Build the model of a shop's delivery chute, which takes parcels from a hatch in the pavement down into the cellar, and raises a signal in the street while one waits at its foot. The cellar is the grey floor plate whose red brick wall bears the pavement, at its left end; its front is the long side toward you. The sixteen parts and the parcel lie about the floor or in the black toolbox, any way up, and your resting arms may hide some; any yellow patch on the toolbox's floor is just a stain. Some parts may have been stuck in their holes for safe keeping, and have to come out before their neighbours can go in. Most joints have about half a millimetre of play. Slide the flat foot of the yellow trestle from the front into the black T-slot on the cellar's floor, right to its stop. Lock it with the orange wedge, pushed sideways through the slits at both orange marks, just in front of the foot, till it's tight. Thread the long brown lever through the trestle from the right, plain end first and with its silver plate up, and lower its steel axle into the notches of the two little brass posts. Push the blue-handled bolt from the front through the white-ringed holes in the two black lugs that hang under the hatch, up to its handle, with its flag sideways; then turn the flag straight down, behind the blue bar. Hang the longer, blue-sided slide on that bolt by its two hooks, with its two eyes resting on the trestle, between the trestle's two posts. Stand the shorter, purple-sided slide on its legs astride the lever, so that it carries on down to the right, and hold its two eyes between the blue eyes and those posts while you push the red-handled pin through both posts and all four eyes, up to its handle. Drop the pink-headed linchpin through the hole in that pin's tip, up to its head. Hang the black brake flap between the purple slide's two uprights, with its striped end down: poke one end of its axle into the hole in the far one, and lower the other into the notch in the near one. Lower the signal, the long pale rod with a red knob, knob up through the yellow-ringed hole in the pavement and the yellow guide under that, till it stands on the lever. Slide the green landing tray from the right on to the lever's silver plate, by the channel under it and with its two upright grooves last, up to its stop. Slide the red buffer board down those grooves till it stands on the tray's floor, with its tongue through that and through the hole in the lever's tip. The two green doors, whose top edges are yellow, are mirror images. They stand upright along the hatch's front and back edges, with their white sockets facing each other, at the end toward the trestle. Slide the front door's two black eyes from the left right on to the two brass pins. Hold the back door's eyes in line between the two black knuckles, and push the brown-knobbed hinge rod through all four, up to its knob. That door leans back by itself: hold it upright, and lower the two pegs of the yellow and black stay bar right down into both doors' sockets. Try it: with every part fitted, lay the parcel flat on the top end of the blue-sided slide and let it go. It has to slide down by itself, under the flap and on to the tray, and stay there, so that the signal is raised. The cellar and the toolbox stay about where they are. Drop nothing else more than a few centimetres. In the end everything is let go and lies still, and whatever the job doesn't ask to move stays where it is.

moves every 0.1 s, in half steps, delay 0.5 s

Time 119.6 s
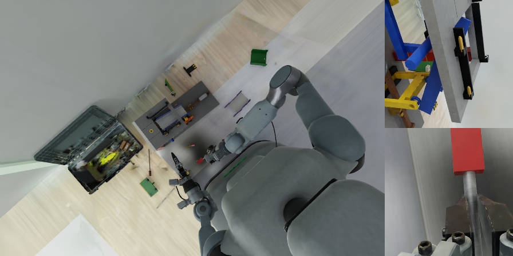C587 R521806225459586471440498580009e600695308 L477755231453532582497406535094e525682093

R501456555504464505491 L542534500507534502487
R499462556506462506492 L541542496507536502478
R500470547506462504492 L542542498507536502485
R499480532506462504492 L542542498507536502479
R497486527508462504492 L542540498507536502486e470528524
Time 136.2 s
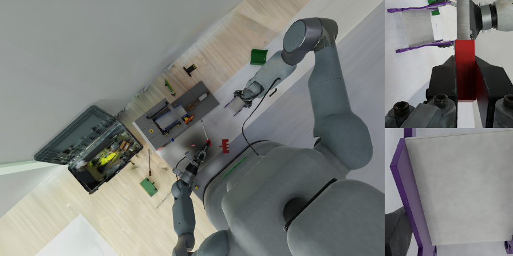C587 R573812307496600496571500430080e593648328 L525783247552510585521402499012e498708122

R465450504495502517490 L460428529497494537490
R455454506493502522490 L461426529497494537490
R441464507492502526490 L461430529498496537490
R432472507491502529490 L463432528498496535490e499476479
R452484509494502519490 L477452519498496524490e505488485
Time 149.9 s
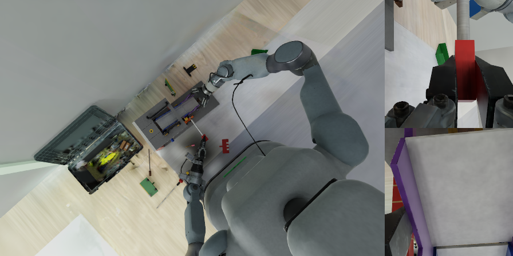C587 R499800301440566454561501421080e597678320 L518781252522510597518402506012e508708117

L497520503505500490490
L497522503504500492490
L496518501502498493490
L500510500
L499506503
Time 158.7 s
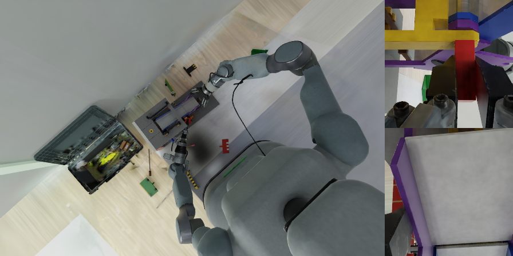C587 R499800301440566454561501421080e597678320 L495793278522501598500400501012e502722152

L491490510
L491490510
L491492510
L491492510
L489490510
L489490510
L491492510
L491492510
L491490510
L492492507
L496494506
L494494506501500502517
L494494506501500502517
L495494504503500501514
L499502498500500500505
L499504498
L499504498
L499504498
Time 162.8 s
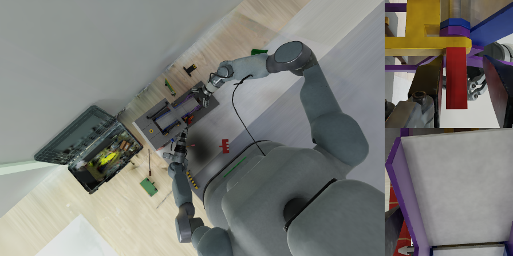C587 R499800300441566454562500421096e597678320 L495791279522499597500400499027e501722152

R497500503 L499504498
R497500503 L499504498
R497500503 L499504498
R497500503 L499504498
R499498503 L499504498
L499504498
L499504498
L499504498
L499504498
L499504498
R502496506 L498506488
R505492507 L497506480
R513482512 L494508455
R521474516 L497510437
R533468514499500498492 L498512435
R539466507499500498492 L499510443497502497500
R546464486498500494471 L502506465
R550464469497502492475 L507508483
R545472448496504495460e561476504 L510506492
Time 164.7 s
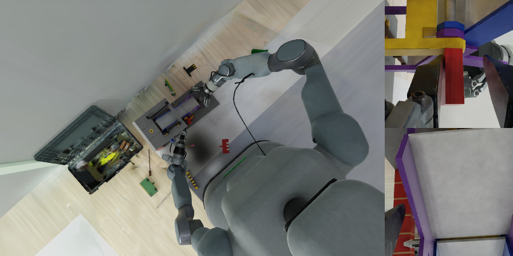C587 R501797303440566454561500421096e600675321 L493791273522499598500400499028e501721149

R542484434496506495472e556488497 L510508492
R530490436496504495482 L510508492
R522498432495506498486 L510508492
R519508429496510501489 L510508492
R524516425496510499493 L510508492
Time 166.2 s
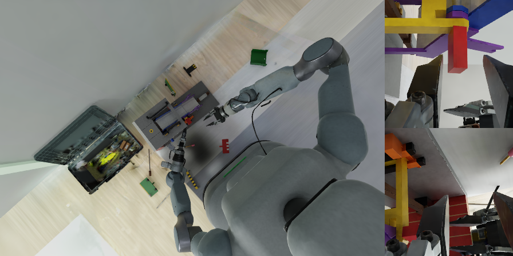C587 R518796273433566466543497410034e621675319 L493792267522500598499400500028e500720144

R502530434498510505500
R505524454499508503500
R501520468499506503500
R499516473499506504500
R499514473499506504500
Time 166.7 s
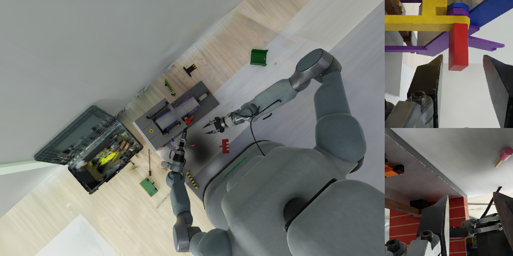C587 R518802258426562473534499406034e620685314 L493792266523500597499400500028e499719144

R502514476
R500510481501504502500
R498508488
R499508485
R498506490500502500500
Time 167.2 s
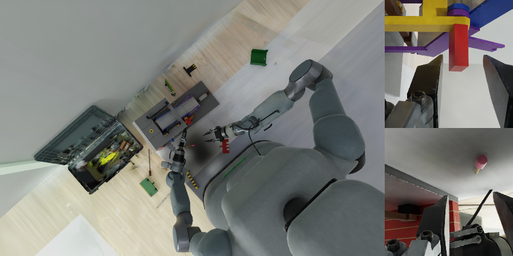C587 R518807249422559477527499404034e618693308 L493792266523500597499400500028e499719144

R498506488501504502500
R499506485
R500506489
hold
hold
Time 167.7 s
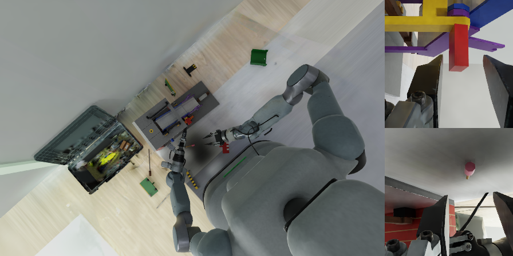C587 R518809246422559480525500403034e618696306 L493792266522500597499400500028e499719144

hold
hold
R490506497
R483510495
R464524489
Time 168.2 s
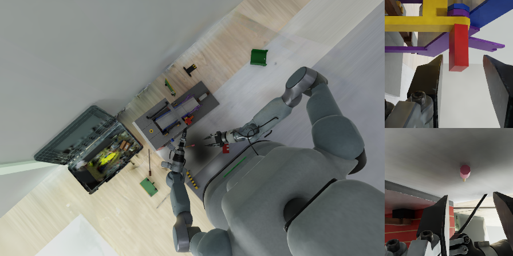C587 R518810245421558481524500403034e616699304 L493792266522500597499400500028e499719144

R457532488
R469524492
R478522497
R477524496
R474520492
R482516496
R486514497
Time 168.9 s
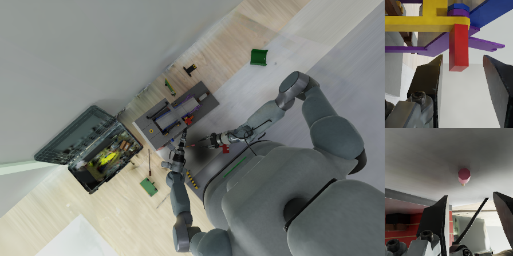C587 R510814242421557480524500403034e611703301 L493792266522500597499400500028e499719144

R488512496
R490510497
R491510499
R490508497
R490508497
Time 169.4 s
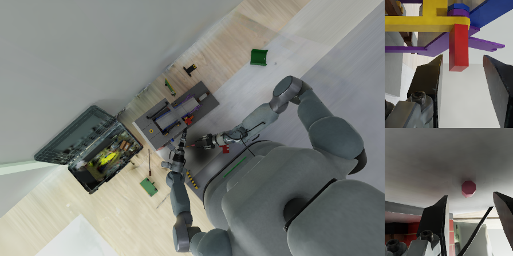C587 R505818241421558481524501403034e607706298 L493792266522500597499400500028e499719144

R492506496
R497504499
hold
hold
hold
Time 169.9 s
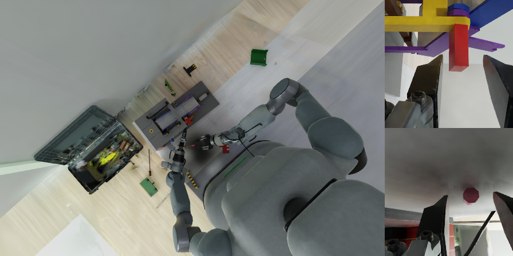C587 R502820241421558481524501403034e604707296 L493792266522500597499400500028e499719144

hold
R500500500497500499466
R500500500497500499466
R499500503500500500477
R499500504501500502490
R499500504501500502490
R501500502502500499490
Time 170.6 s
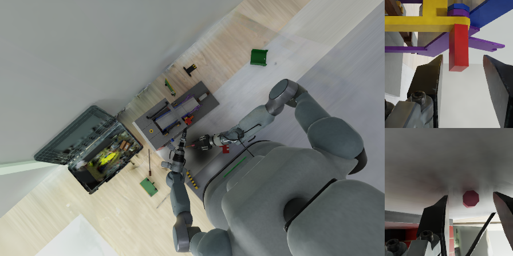C587 R502821240421558480524499403023e604708296 L493792266522500597499400500028e499719144

hold
hold
hold
hold
R500496500 L501496497499500504500
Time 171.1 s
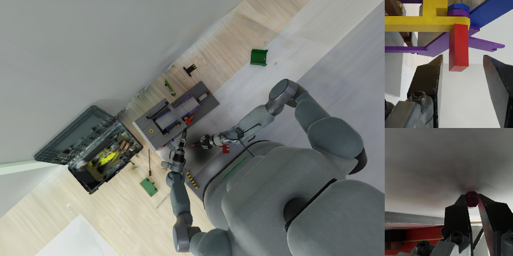C587 R502821240421558480524500403010e604708296 L493792266522500597499400500028e499719144

R498490501 L504490494500500506500
R499476503 L510478488500500513512
R499462503 L514470486500500519512
R496442512497502499490 L518454481501500527522
R494428519496506499490 L524446479501500532516
R487414541494510500490 L529438475501500533526
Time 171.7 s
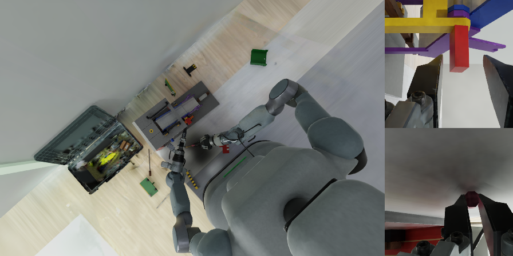C587 R502820240421558480524500403010e605707297 L492792266522501597502400501028e499718141

R486410550491512499490 L529432475504500535518
R484420557491514499490 L526440478503500531526
R484432550491512499490 L523450481503500525518
R487440547491512499490 L522454484502500523512e513472459
R489458534496508499490e526482508 L514470491501500515500e514482474
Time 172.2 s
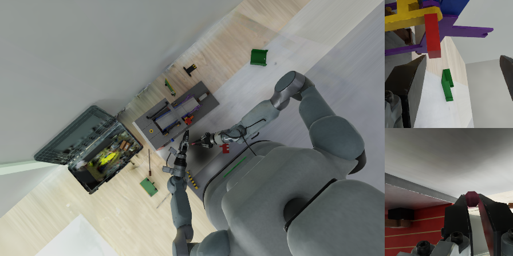C587 R502807245421559482520497402010e609700303 L496783261520508598527404502057e499712128

R489460534496508499490e526482508 L511468490501500515512
R491454539493510498490 L512466485501500521511
R489444551493512498490 L517460481502500523508
R487456534496508499490 L515472488501500515500
R488458532494508500490 L513470489501500515506
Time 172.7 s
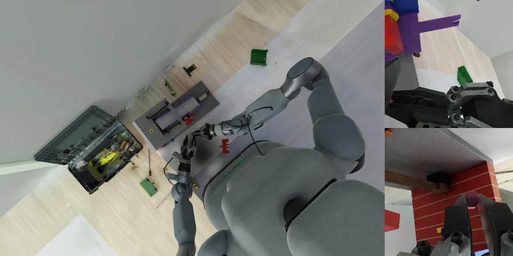C587 R500791259421560488508491401010e617690311 L500772256517512598549413502085e499703114

R492454541493510498490 L514466486501500521506
R489442557493512498490 L517460483500500523505
R489458534496508499490 L513470489500500513500
R487452541493512498490 L515464488500500519500
R488444555488518496490 L515456484499498532500
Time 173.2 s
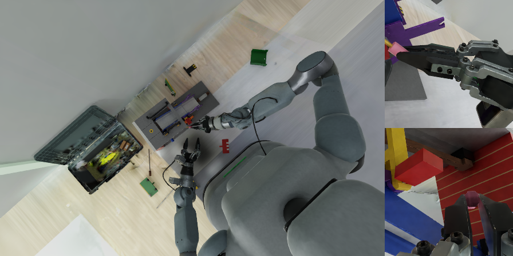C587 R499782267422561490500485401010e622685313 L502766252515514598562422502096e499697109

R479438565487522494490e520480503 L517454488500500536500e511464471
R478452551485522493490e511492500 L514462497500500534500e513476478
R481472530478524493490 L499476509498496535500
R485490523477526489490 L498484518496496536500
R484498514476526487490 L492494526496496536500
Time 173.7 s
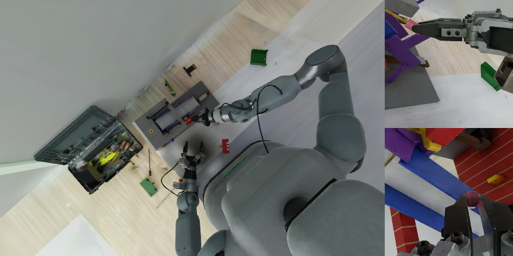C587 R497771280423564495488478403010e625679315 L505758248510518598578438504100e499690103

R481500511476526487490 L492500531495498534500
R482502515476526487490 L488502532493496534500
R482504515476526487490 L486500533494496536500
R483504517476528487490 L491500533496498536500
R482504515476528487490 L489502534496496536500
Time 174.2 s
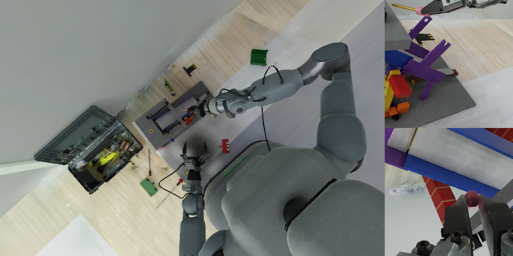C587 R494766288430571499464463415010e626678316 L505753251501524597595468507100e501688101

R482504515476528487490 L488504532493496534500e531534521
R482504515476528485490 L490506531493496534500
R481504518476528487490 L486504531495496534500
R479502518476528487490e475524490 L487506530494496532500
R483506519476528485490e474524488 L489506523495498527500
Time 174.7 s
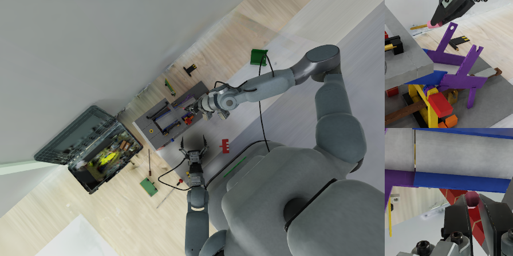C587 R491767290439579498440452436010e620682315 L501755258489528595599502511100e506694104

R484506514474528488490 L494504519495498521500
R486508516476528487490 L494506513497498514500
R486508516476528485490 L498502511499498509500
R484508514476528485490 L498502505
R482504519476528487490
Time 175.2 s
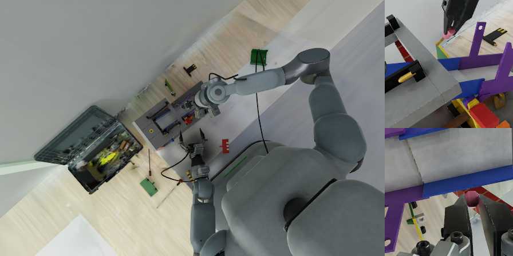C587 R487769292449586492421450465010e612686314 L498756265478528593594532512100e510702110

R483506517476528485490
R483506517476530485490
R481504518476530485490
R485506518476528485490
R483506519476528487490
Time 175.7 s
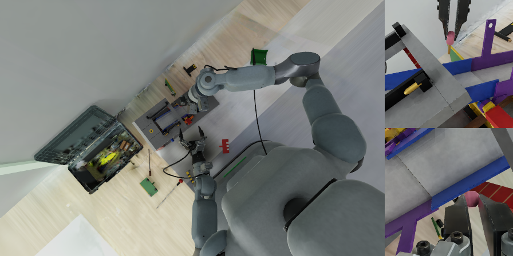C587 R485771294458589484410456496010e605690312 L497757267475528593591539513100e511704112

R485506518476530485490
R486506514476526487490
R486504514480522490490
R490506514484520491490
R490506512486518490490
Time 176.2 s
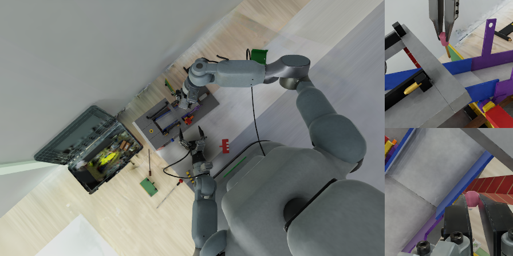C587 R481772297464589473408471527010e597692311 L497757267475528593591539513100e512704112

R488504509484518491490
R490504508484518491490
R495504508492510495490
R497502503
R498498501
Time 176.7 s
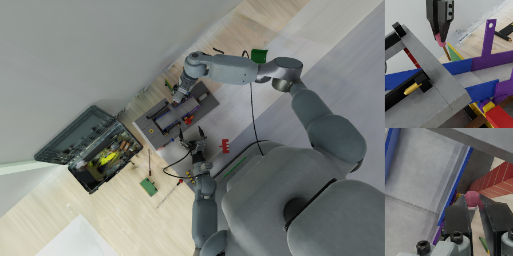C587 R479773299467587464413487548010e591694309 L497757267475528593591539513100e512704112

hold
hold
hold
hold
hold
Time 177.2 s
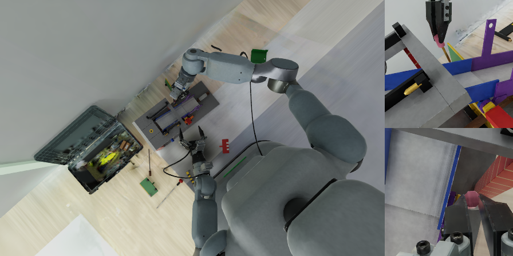C587 R478774300468586461417493555010e587694308 L497757267475528593591539513100e512704112

R494506500495506498490
R492512503490510495490
R495514504492510495490
R500512506497506497490
R499512503497504499490
R498514501497504499490
R499514498e495494504
R501514497e496492506
R504510505
R504506505
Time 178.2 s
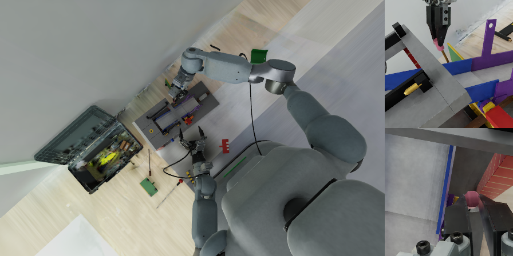C587 R476776300468585458420499560010e585695307 L497757267475528593591539513100e512704112

R501504504
R503504501
R503504501
hold
hold
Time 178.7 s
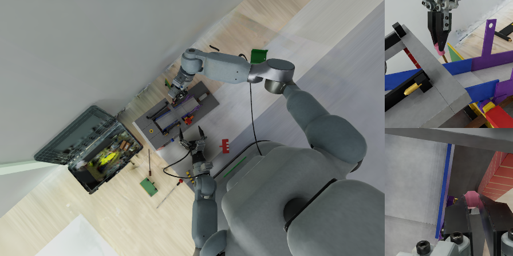C587 R476778300467585458420500561010e585694307 L497757267475528593591539513100e512704112

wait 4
R503500501496500501490
R503500501495500504490
R509504507493500509490
R510504509488500515490
R510508511489502510490
R507510508492502507490
R501510502496502506490
R501512502
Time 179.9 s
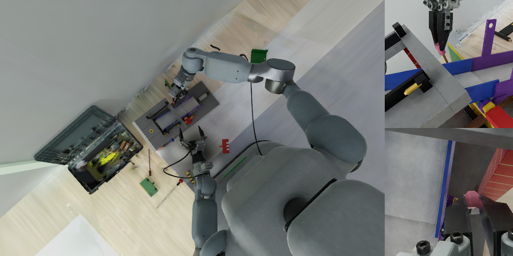C587 R476778300465582455420498560010e586695307 L497757267475528593591539513100e512704112

R500512500
R498512501
R497510499
R500508500
R500504500
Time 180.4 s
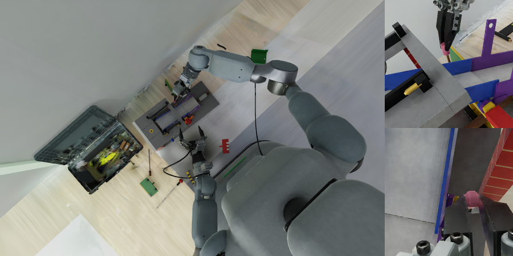C587 R478780301459577451421496561010e588696306 L497757267475528593591539513100e512704112

Re498494505
hold
hold
hold
hold
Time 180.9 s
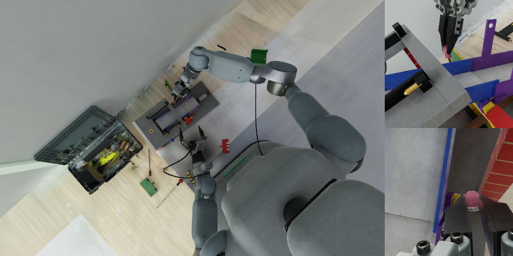C587 R477781301458576451421496561010e588697306 L497757267475528593591539513100e512704112

hold
hold
hold
hold
hold
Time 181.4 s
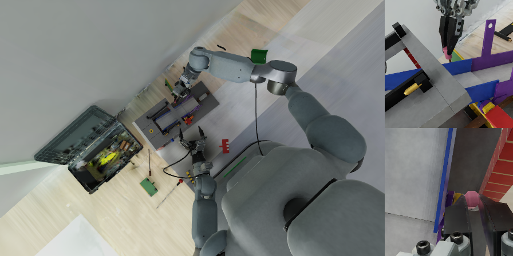C587 R478782301459577451421496561010e588696306 L497757267475528593591539513100e512704112

R499500498503500497490
R497500497505498492490
R494498494510498488490
R491498493513498483490
R493502492512498485490
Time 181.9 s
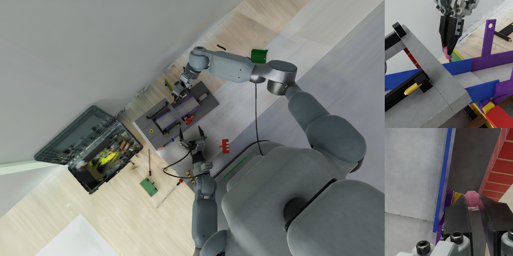C587 R478782301459577451421496561010e587696306 L497757267475528593591539513100e512704112

R494506494507498491490
R499514496
R499518498
R500518500
R500518500
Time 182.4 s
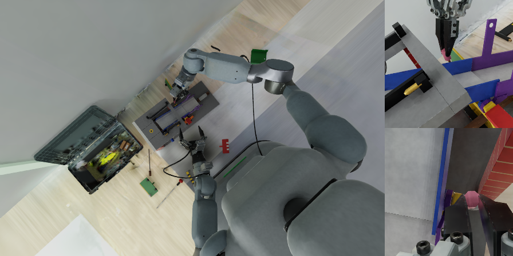C587 R476782300468585457420500560010e584694307 L497757267475528593591539513100e512704112

R500514500
R500514500
R500514500
R500516500
R500514500
